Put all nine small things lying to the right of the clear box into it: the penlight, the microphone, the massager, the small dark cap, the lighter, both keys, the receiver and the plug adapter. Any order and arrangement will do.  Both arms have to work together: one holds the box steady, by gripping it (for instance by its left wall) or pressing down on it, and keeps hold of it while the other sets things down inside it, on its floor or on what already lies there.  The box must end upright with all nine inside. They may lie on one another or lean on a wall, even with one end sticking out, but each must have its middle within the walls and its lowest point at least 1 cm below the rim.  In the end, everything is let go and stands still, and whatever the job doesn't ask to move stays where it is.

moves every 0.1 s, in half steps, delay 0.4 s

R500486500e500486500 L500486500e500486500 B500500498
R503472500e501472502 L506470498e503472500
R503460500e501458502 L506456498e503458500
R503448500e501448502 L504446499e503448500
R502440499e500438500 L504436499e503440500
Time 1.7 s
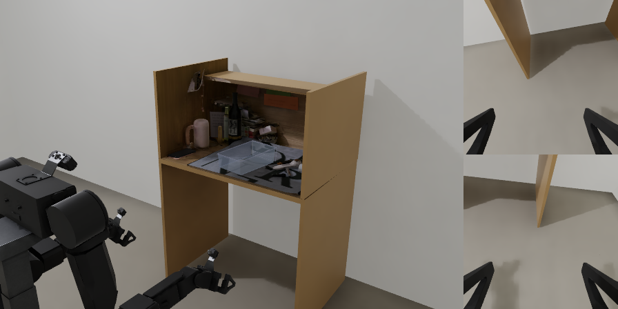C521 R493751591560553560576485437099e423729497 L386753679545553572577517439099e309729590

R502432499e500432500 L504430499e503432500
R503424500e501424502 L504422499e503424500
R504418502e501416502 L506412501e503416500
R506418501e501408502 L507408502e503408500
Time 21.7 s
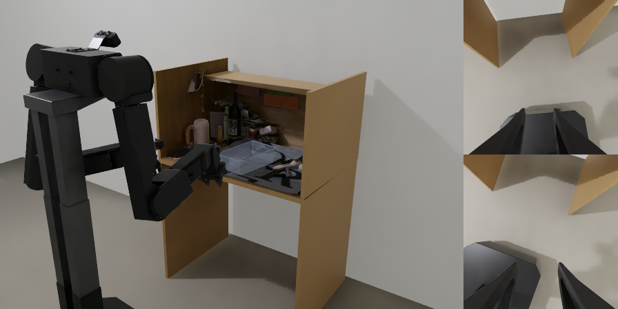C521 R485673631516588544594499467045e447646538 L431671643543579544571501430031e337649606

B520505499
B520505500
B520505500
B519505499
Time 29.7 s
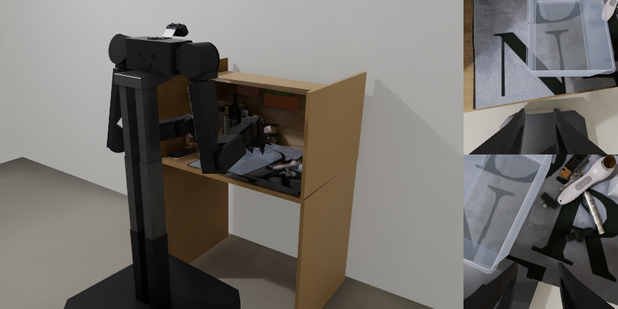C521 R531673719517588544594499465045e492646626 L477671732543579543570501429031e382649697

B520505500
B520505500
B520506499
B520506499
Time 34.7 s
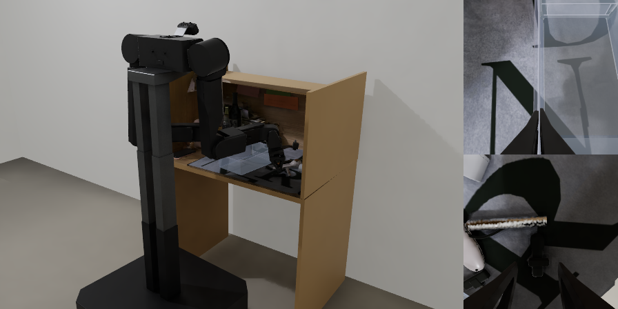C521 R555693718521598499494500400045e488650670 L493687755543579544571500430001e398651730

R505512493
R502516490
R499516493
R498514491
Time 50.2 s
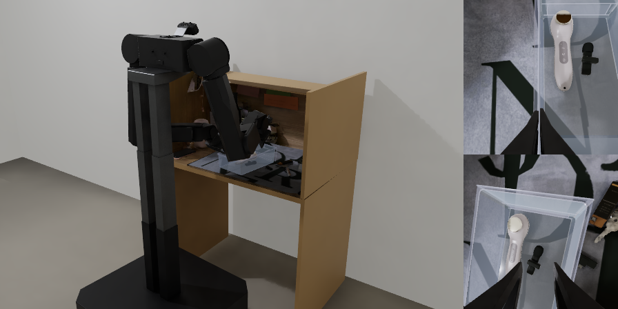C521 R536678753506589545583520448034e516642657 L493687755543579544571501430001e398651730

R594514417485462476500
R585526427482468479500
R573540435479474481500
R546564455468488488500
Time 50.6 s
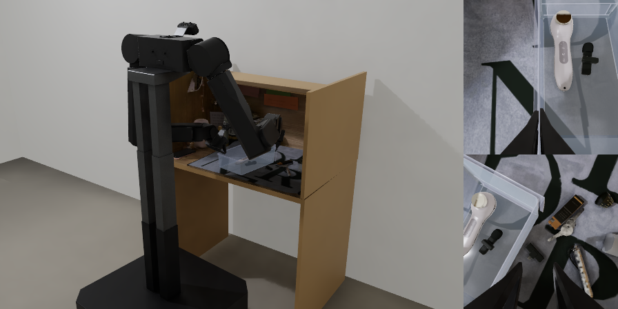C521 R553677739506590544598502481034e533629643 L493687755543579544571501430001e398651730

R525582471459502495500
R511566491475502498500
R497548503490500501500
R504526489493500498500
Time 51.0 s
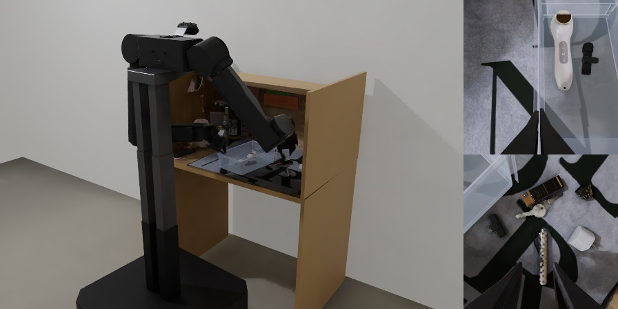C521 R565683730508593536600491500034e542620639 L493687755543579544571501430001e398651730

R511510488
R507500496
R506498498
R505500496
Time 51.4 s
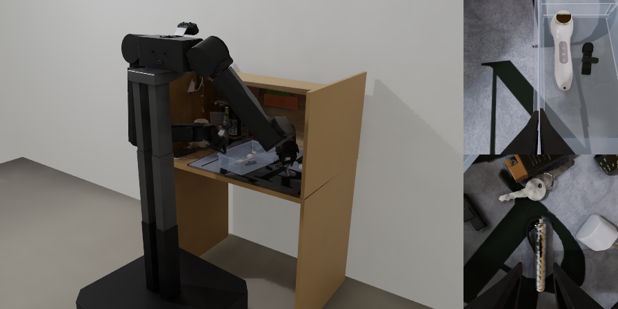C521 R566695728509597521600491500034e543622646 L493687755543579544571501429001e398651730

hold
hold
hold
hold
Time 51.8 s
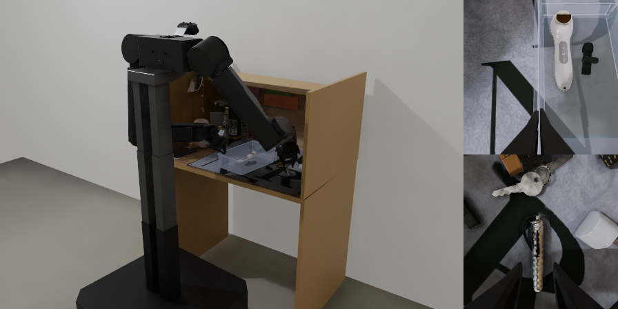C521 R567695728510597521600490500034e543622646 L493687755543579544571501429001e398651730

R502508499
R503516497
R500520497
R497518500
R494510505
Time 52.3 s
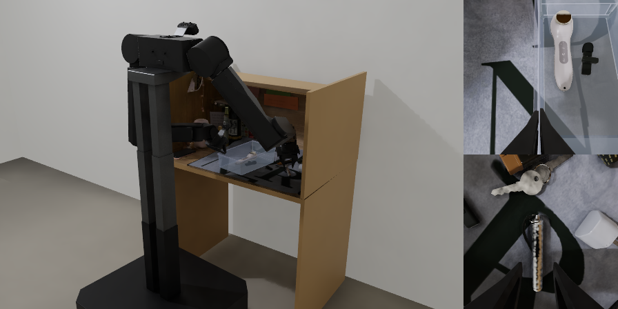C521 R567695727510597521599489501034e543622646 L493687755543579544571501429001e398651730

R495508504
R497510505
R495514504
R495510504
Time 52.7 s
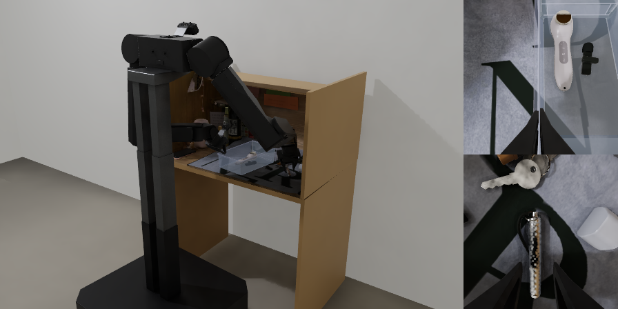C521 R568699726510597520599489501034e542622647 L493687755543579544571501429001e398651730

R495504504
R498500504501500502466
R497500505501500502466
R498498504501502502481
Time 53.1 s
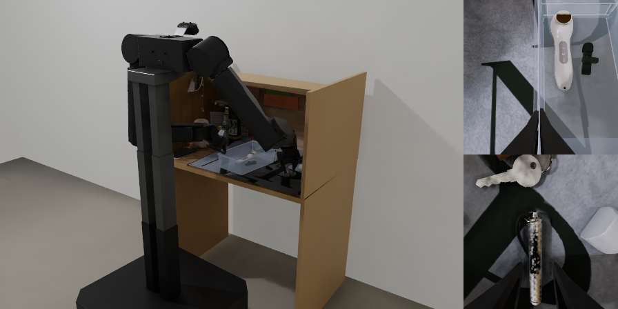C521 R568701726510597520599489501034e542623648 L493687755543579544571501429001e398651730

R497498505501500502488
R495498504501500502488
R497498503500502500488
hold
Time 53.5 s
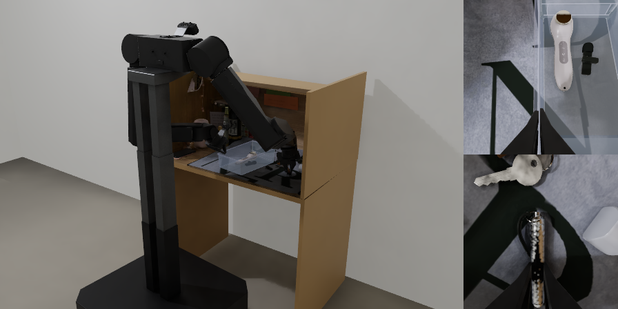C521 R568701727510597520599489501012e542623648 L493687755543579544571501429001e398651730

hold
hold
hold
R499478498
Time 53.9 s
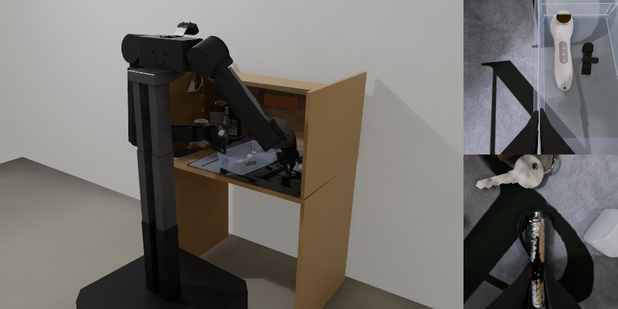C521 R567701727510597520599490501012e542623648 L493687755543579544571501429001e398651730

R499454498
R492416512507492502490
R489392515507484502490
R472388529510474502490
R452392552515466505490
R430418575516464507490
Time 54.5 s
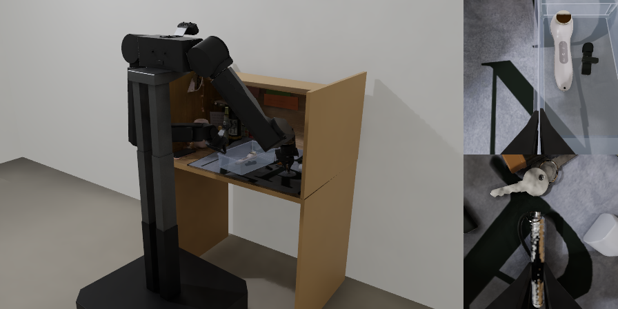C521 R565696729508598520600491501012e542623648 L493687755543579544571501429001e398651730

R419450580515464505490
R393484584512464511490
R381494586512464511490
R399518579502470506490
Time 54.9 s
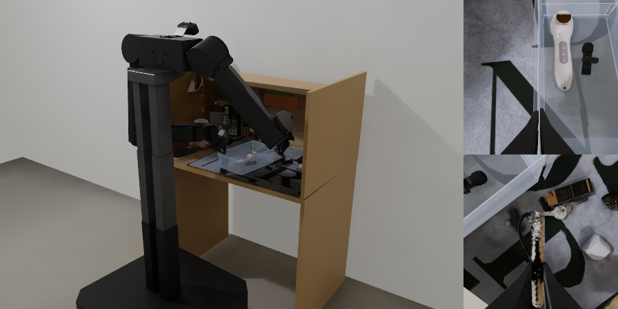C521 R556676737498596528597495522013e545620649 L493687755543579544571501430001e398651730

R419544569494476500490
R451574547484488493490
R475588524475496487490
R497572505481502490490
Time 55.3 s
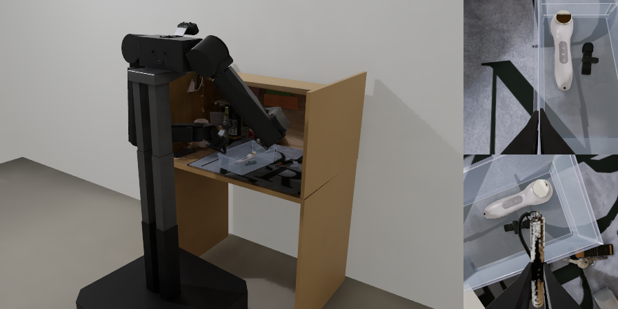C521 R536675752485594532590499543012e543623659 L493687755543579544571501430001e398651730

R504550502488502495490
R513532497493502495490
R511524498
R508510501499500498514
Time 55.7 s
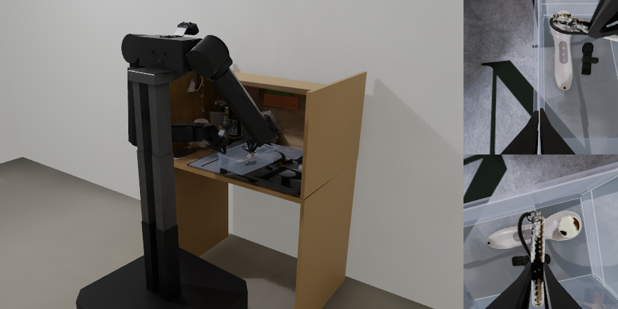C521 R524688761487597522586500551012e538628674 L493687755543579544571501430001e398651730

R507504499499500498510
R508498501500500497508
R508498501
R507498499
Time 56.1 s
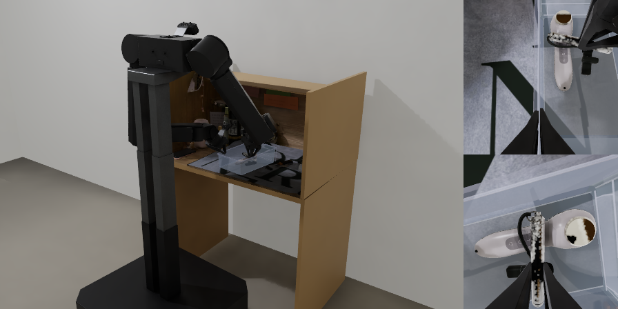C521 R524695761488598518586501551013e537628677 L493687755543579544571501430001e398651730

R507498499
R507498499
R506498500
R504498499
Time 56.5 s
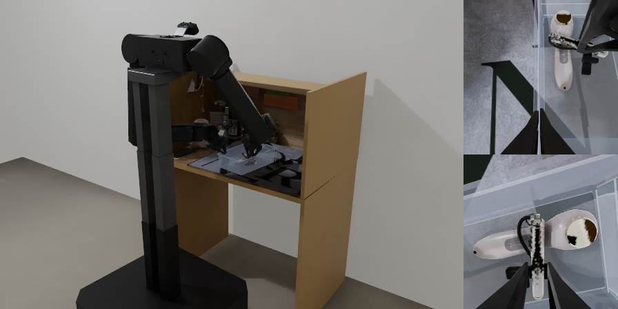C521 R525695761488598518586501550021e537628677 L493687755543579544571501430001e398651730

hold
hold
hold
R503476497
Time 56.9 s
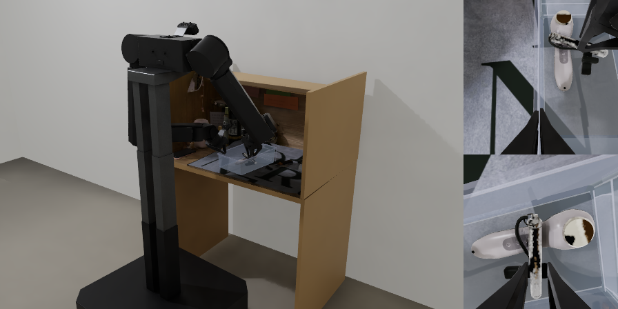C521 R525695761489598518586500551021e537628678 L493687755543579544571501430001e398651730

R503452497
R511418491520500512500
R531398481538502520500
R572428436527502513512
R584470405512500508512
R584514402502502506507
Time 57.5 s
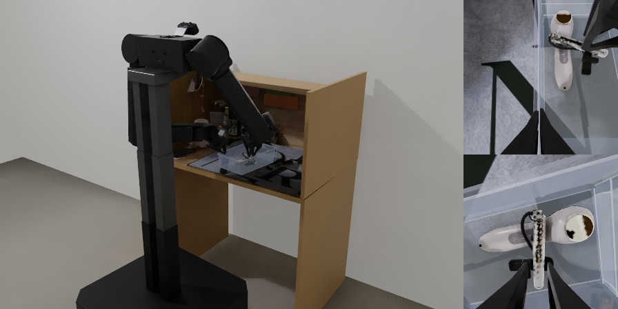C521 R524688762486597521586501552021e539626673 L493687755543579544571501429001e398651730

R585542406
R558582435492504499500
R527606458487506498500
R497590481490504501500
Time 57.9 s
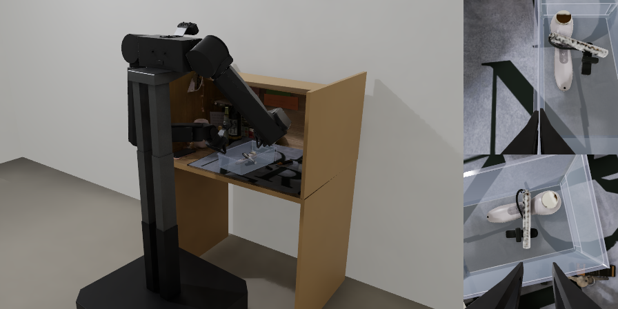C521 R538677751479591536585499553032e546621660 L493687755543579544571501430001e398651730

R475566495494500505500
R483536496
R492516494
R496506495
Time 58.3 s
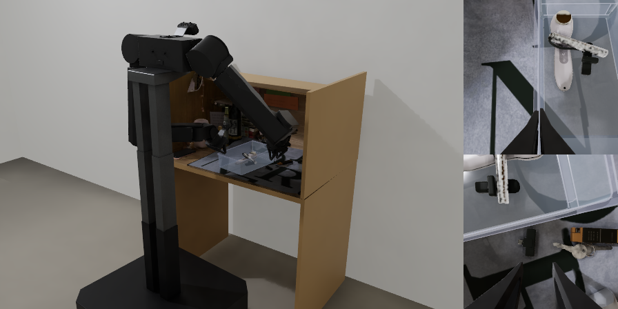C521 R550690740483593534586497551033e548618654 L493687755543579544571501430001e398651730

R495504497
R495504497
R495504497
R495504497
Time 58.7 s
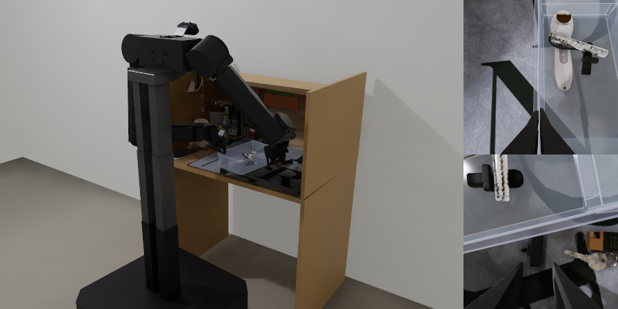C521 R548696740482593532586499552033e546620657 L493687755543579544571501430001e398651730

R493504498
R493502498
R494500500
hold
R497498503
R497498503
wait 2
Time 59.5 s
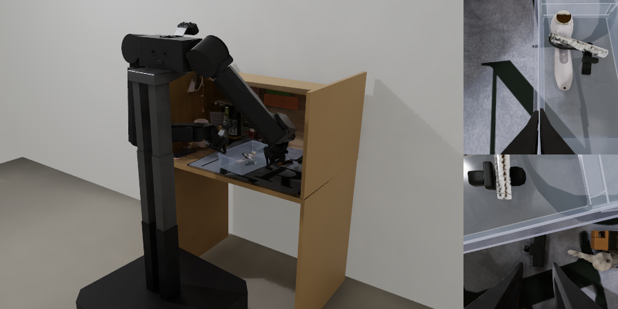C521 R547697740481593532586500552033e546620657 L493687755543579544571501430001e398651730

hold
R500504500498504501500
R500510500498506501500
R498516501500508503500
R500516500
R502514499
R506508498
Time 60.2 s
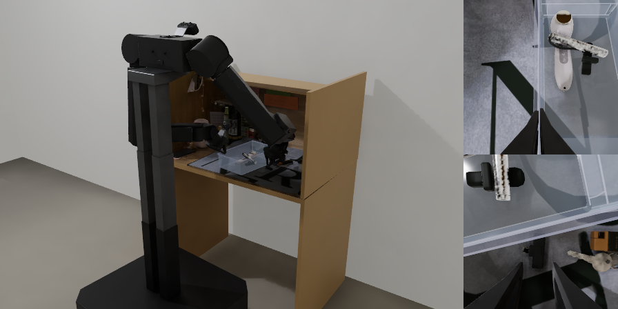C521 R547698740482593532586500551033e546621657 L493687755543579544571501430001e398651730

R506506498
R504504499
R504502499500500497494
R503500500500500497494
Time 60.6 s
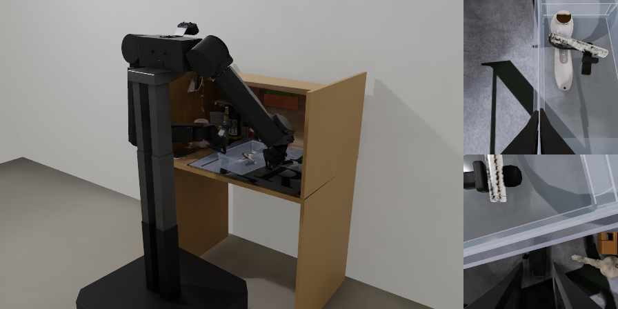C521 R547701740481593532588501548033e545622658 L493687755543579544571501430001e398651730

R502500499499498498488
R502500499500498500488
R502498499500500500488
R503498500499500498490
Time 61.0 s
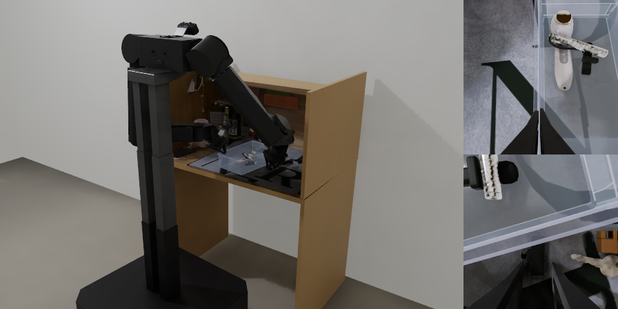C521 R547701740482593533588500547027e545622658 L493687755543579544571501430001e398651730

R501498502500500500491
R501496502500500500494
R501498502500500500504
hold
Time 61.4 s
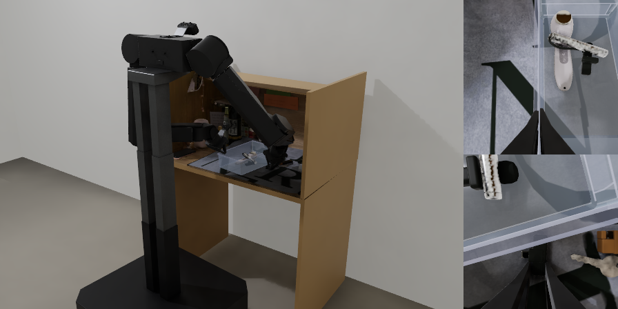C521 R547701740482593533588500548016e545622658 L493687755543579544571501430001e398651730

hold
hold
hold
R500476500
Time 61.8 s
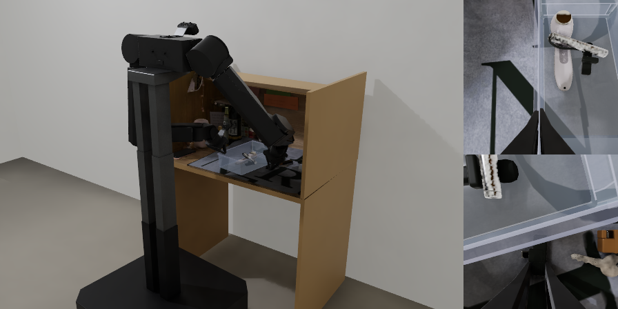C521 R547701740482593533588500548016e545622658 L493687755543579544571501430001e398651730

R502452499
R506414500503504500500
R518388493506508498500
R519404489507526496500
R509428492506544498500
R486452502506546500500
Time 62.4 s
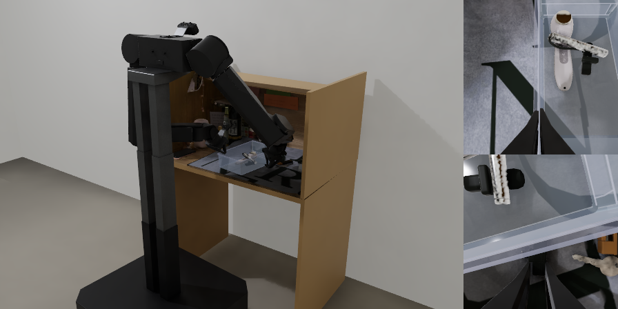C521 R546697741481593530588502547016e545622656 L493687755543579544571501430001e398651730

R479458513508546501500
R473462533508546501500
R464470547508546501500
R460480555510546502500
